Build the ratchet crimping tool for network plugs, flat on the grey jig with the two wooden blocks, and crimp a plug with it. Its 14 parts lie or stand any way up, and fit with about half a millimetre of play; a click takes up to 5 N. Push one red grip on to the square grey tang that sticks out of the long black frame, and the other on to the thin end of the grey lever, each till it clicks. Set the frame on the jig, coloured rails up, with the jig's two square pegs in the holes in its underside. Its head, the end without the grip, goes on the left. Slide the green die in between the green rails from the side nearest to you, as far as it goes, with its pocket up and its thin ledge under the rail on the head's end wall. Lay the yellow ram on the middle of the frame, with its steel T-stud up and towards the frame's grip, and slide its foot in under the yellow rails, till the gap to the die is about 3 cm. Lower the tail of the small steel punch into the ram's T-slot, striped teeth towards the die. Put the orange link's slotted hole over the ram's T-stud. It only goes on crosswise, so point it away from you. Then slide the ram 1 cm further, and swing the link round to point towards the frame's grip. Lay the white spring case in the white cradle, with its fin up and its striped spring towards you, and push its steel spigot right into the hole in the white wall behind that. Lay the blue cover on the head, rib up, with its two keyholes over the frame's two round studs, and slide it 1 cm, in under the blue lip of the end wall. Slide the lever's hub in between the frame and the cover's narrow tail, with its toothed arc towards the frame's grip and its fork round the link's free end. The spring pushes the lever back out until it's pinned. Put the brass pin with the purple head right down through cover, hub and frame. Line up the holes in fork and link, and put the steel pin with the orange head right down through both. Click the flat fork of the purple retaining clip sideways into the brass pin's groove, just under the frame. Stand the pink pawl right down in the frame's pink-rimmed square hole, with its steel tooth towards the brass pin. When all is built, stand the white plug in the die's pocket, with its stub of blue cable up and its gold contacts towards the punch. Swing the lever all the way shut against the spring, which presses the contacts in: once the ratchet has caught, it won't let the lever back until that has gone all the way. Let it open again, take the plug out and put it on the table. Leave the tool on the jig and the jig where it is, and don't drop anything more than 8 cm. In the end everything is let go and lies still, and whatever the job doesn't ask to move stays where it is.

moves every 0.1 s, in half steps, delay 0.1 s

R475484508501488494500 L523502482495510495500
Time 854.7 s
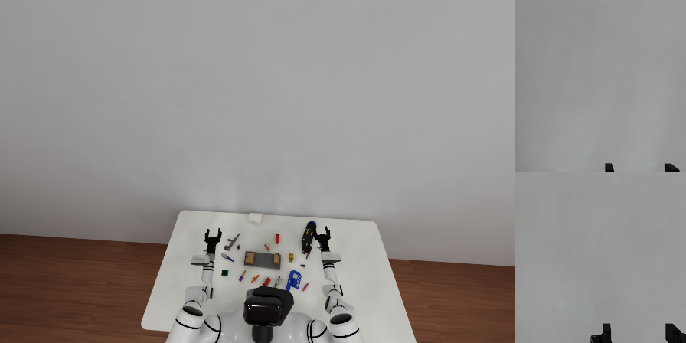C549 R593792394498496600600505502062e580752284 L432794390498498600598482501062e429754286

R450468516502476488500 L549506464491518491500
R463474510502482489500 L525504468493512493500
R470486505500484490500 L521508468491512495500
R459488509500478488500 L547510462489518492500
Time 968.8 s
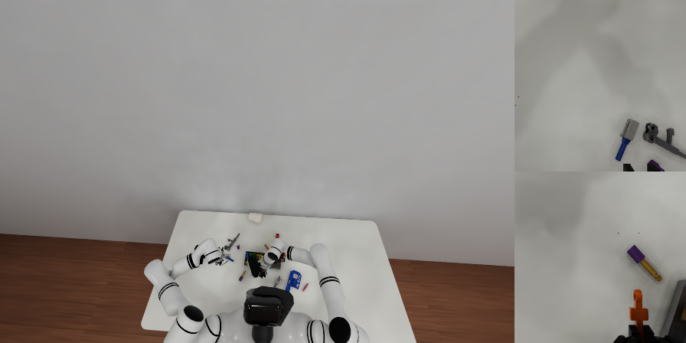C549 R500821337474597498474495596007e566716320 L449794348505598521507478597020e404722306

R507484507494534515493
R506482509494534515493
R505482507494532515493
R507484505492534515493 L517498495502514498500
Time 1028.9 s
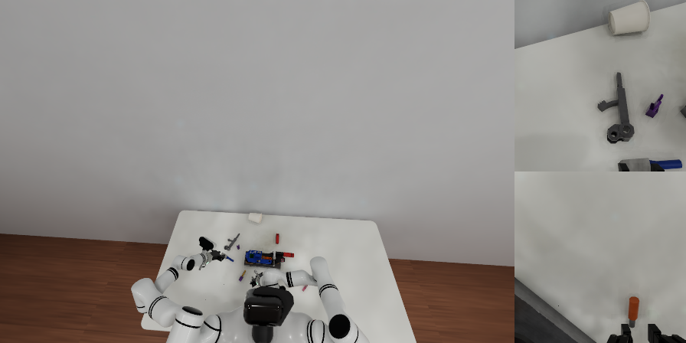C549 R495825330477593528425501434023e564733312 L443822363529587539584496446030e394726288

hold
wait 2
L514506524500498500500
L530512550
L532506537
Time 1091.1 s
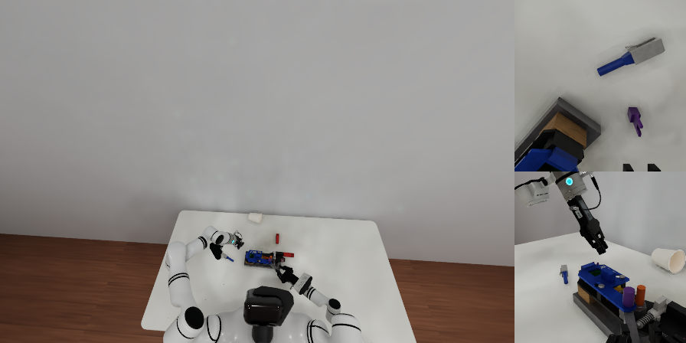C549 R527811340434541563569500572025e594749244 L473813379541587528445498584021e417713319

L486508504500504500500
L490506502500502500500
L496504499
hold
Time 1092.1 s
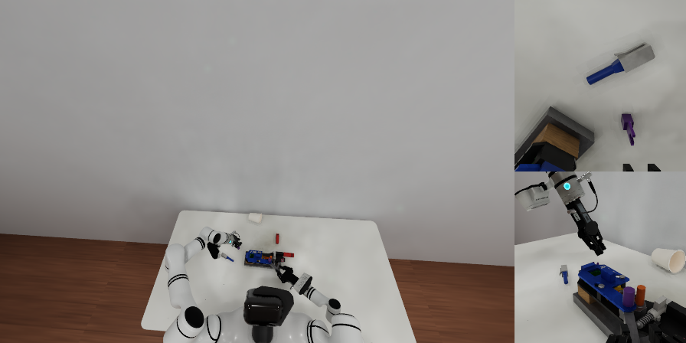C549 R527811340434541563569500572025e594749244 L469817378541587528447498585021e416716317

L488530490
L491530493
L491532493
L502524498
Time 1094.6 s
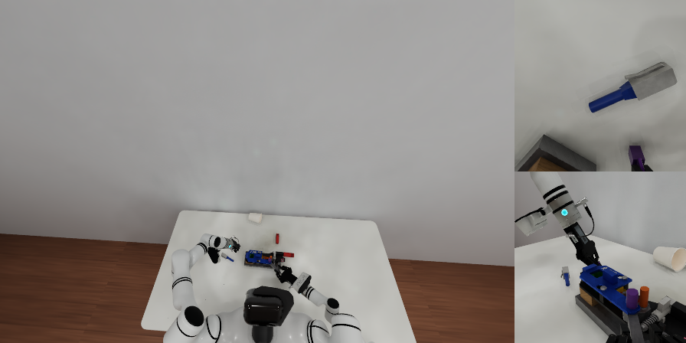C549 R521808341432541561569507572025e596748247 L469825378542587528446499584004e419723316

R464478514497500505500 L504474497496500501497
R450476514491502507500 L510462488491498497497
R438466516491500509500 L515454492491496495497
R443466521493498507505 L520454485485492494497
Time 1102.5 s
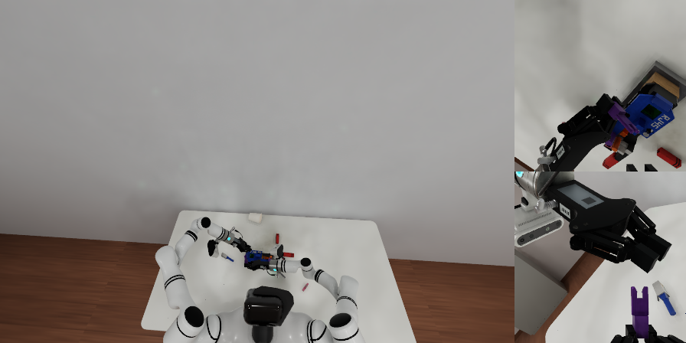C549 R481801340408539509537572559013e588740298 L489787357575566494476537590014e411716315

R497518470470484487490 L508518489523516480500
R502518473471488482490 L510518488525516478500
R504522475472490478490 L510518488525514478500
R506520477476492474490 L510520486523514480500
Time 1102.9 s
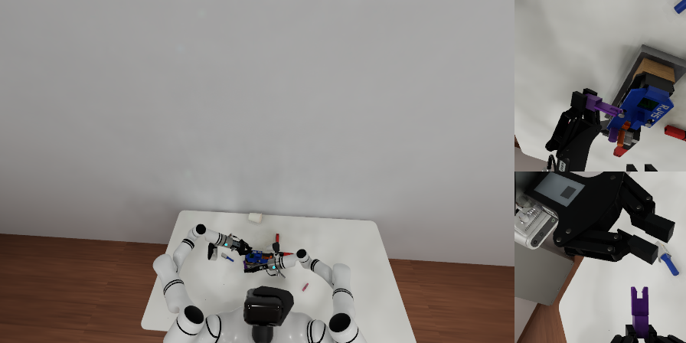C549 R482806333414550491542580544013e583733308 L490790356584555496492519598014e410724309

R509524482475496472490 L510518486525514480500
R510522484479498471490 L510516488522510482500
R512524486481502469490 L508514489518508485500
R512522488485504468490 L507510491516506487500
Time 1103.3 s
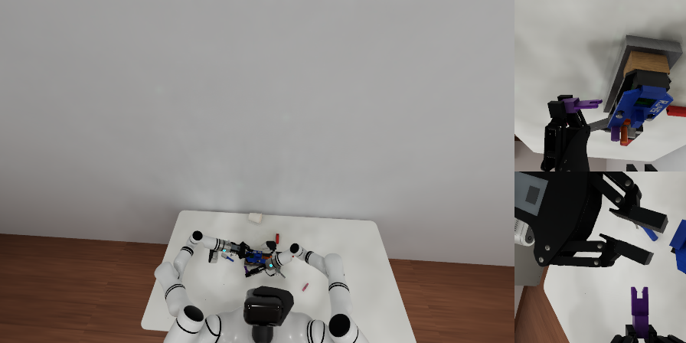C549 R485812329427565480559575528013e576726315 L492793354589545497503501600014e411731305

R515522494487506468490 L507510493512506488500
R515520496489508467490 L505506495507502493500
R516518497491510467490e468472515 L506502497
R516516497495514466490e472474513
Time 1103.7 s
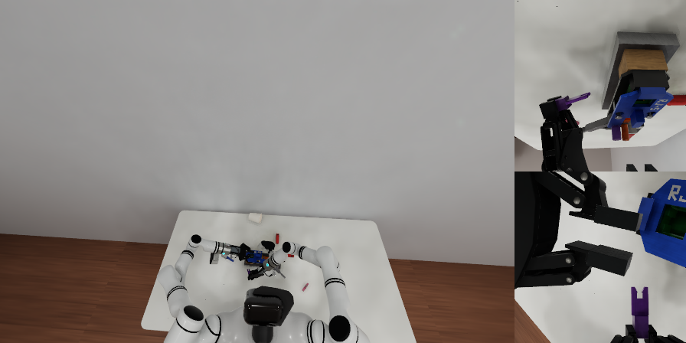C549 R488816328442579478578561514013e569718320 L493794353591540497505495600014e412734304

R519522495497514466490
R518518497499514468490
R515514504501518469490
R512512502502518471490e456472505
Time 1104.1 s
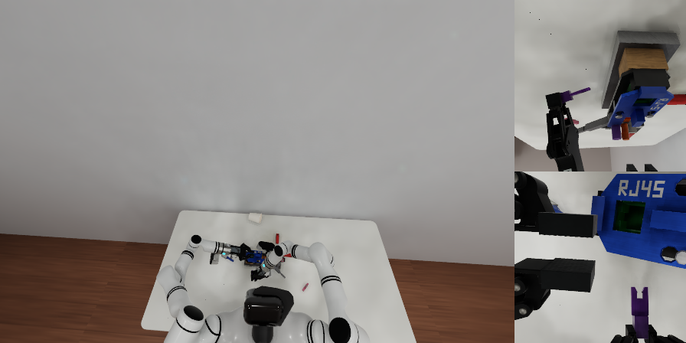C549 R494821327461590482592540499013e562712322 L493794353591540498505495600014e412735303

R513512504504520471490e462484500
R519512503505520471490
R518512501508520472490
R517510503510522474490
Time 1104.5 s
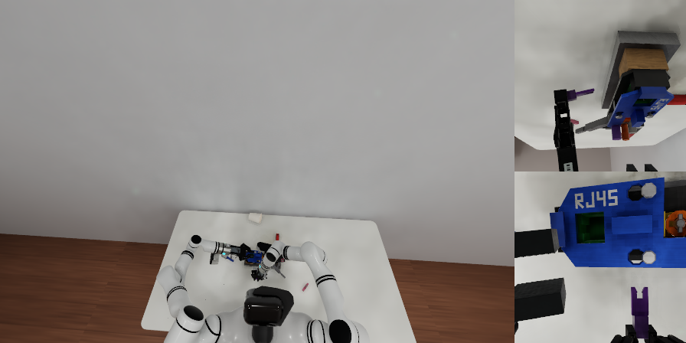C549 R497824329478597491596520482013e554708322 L493794353591540498505495600014e412735303

R519510503510522476490
R517508503513522478490
R517508505515524477490
R515506504515522479490
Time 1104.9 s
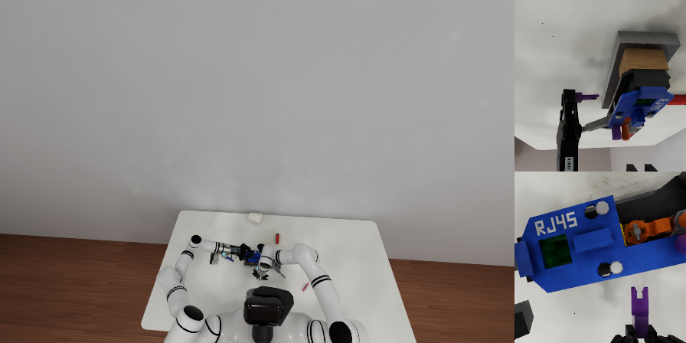C549 R502825331493600502593507463013e546707320 L493794353591540498505495600014e412735303

R515504504515522481490
R513502504512518486490
R509502505510512488490
R507502509507506493490e503522495
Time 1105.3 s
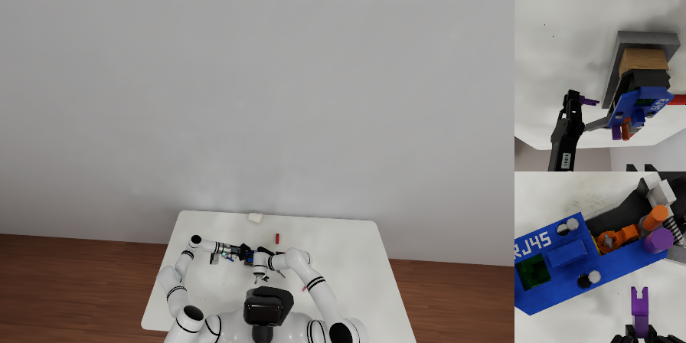C549 R504826332505599511586501450013e541708318 L493794353591540498505495600014e412735303

R507502509e518526501
R516504510
R512502510500502500490
R508500513
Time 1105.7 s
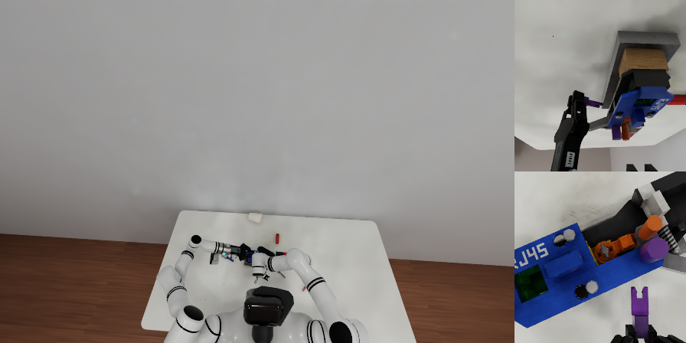C549 R506826334506599512586501450013e542711318 L493794353591540498505495600014e412735303

R505500507e520524501
R503502504e516524499
R508506497
R503502495
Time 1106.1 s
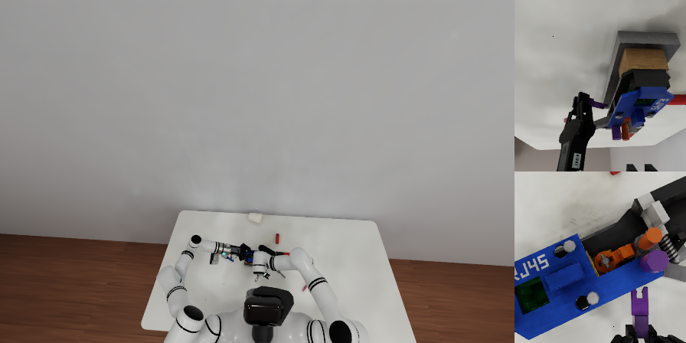C549 R506826336506599513586501449013e544713318 L493794353591540498505495600014e412735303

hold
hold
hold
hold
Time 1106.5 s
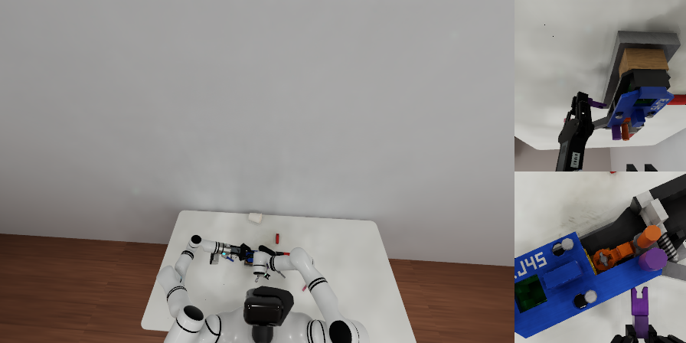C549 R507826335506599513586501449013e545714318 L493794353591540498505495600014e412735303

hold
R503500504
R506500509502502498490
R506498513
R506498511e514520498
R506496511e520522499
R513500508
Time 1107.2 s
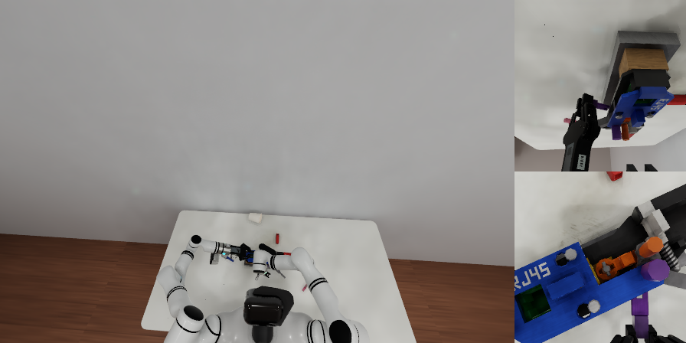C549 R508825338507599513586501449014e546715318 L493794353591540498505495600014e412735303

R507498509
R506498513
R508498513498500500490
R506500513e516512499
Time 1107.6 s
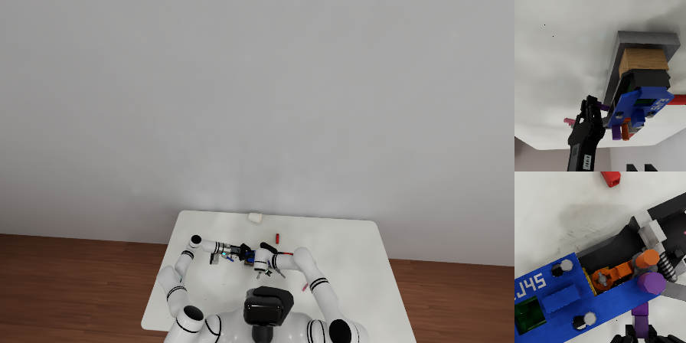C549 R509825340507599513586500449014e548716318 L493794353591540498505495600014e412735303

R503500508e512512498
R505502503
hold
hold
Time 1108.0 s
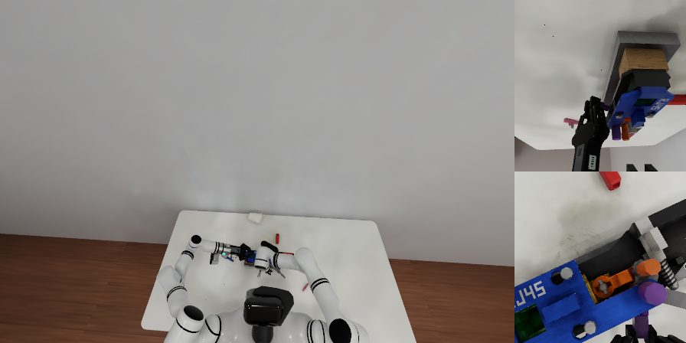C549 R510825341507599512586500449014e549718318 L493794353591540498505495600014e412735303

R503500504
R503498508498500502490
R506498509
R506498511496502503490
R506498511
R506500509
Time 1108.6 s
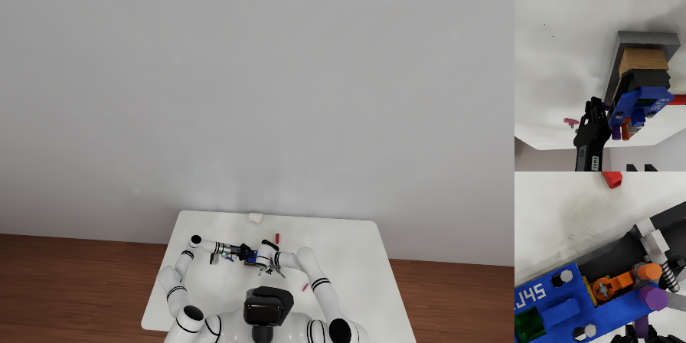C549 R510825341505599510586501449013e550718318 L493794353591540498505495600014e412735303

R503500506
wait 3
R500500500
R500500500500500500514
R500500500500500500509
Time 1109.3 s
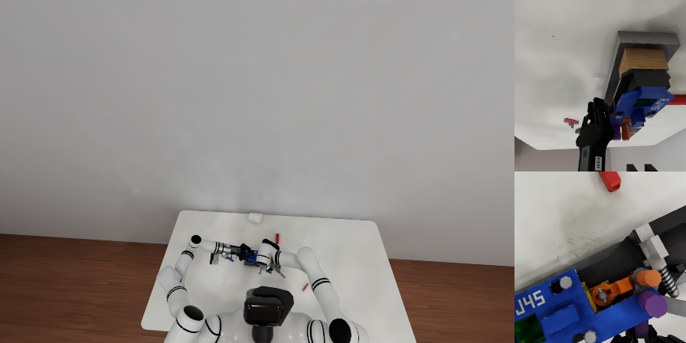C549 R510825342505599510586501448014e550718318 L493794353591540498505495600014e412735303

R500500498500500500507
hold
hold
hold
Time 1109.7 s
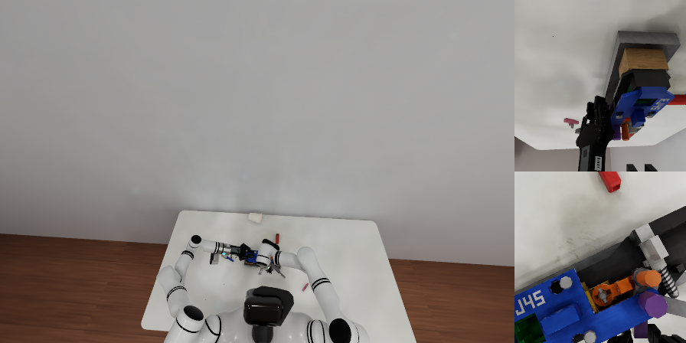C549 R511825342505599510586501449022e551717318 L493794353591540498505495600014e412735303

R498490498
R497478496
R498462498
R498450498
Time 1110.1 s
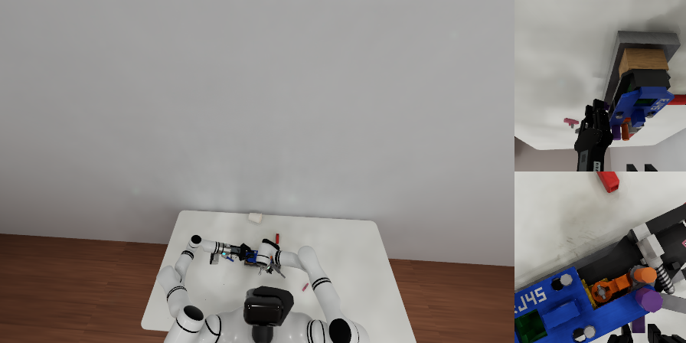C549 R510821341505599509586500448022e551716319 L493794353591540498505495600014e412735303

R498466502
R499486504
hold
hold
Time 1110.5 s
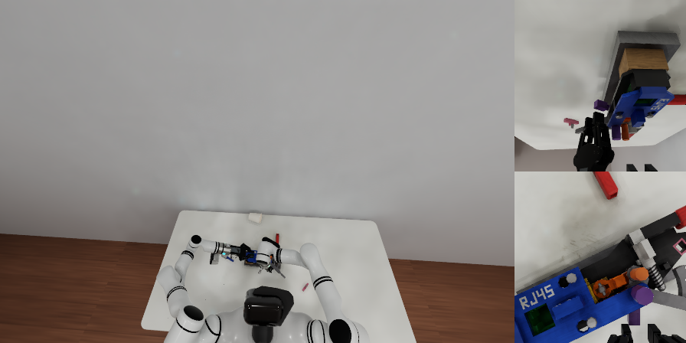C549 R510817341505599510586501448022e555712321 L493794353591540498505495600014e412735303

hold
R526492488495502505500
R553486477489506510500
R556488485491508507500
R556490485491508509500
R559492476488508512500
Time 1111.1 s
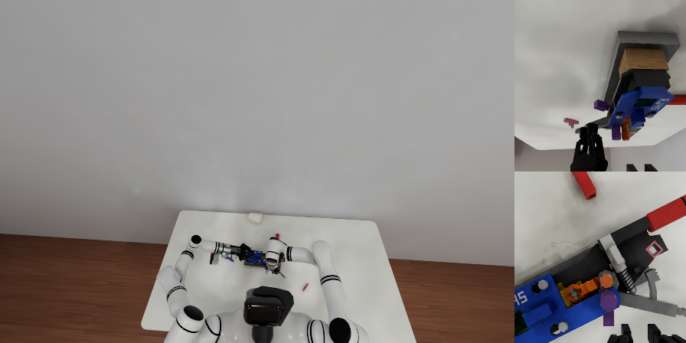C549 R519814336499600503584503446022e567711322 L493794353591540498505495600014e412735303

R575492476486510512500
R546496487491508507500
R548500484491508507507
R555500475487506510507
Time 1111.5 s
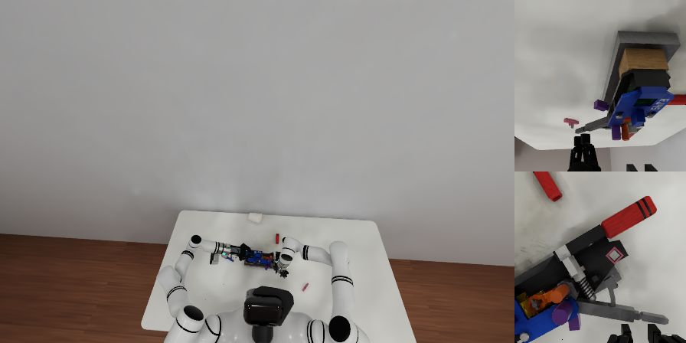C549 R529813332492600496582504443024e583710319 L493794353591540498505495600014e412735303

R577502474485512510505
R548502484491510507500e554510473
R548506482491508506500e550514470
R554510473487506508500
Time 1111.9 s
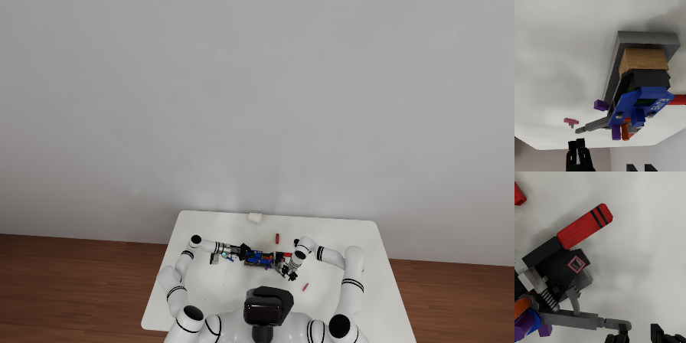C549 R539813328485598489579505439029e595711314 L493794353591540498505495600014e412735303

R576514468483510509500
R550508482491508506500
R546510485490510504500
R544512481489506508500
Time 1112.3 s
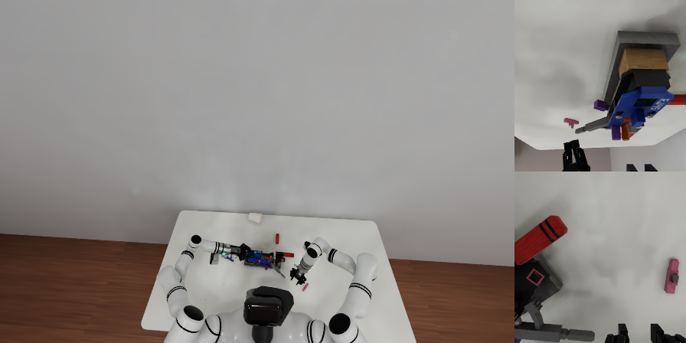C549 R550815324480596481577504436029e603712308 L493794353591540498505495600014e412735303

R552516482489508506500
R540512484490508504500
R526508488494506503500
R521508491496504503500
